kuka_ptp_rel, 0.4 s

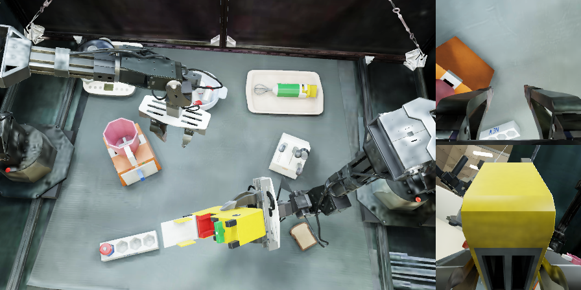R joints 19 26 53 -1 -94 154, -153 -44 168, -33 91 25, 88 21 42, 48. L joints 10 12 7 -6 75 -67, 40 93 125, -11 6 -99, -21 -98 -3, 38. Camera -305 -25 877, 41 1 -91, 7 -100 2

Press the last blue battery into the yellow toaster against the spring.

R: GRIP(3.8)
L: PTP_REL {A1 -4.22, A2 -0.17, A3 1.71, A4 -4.72, A5 0.53, A6 -0.06}
L: GRIP(38.4)
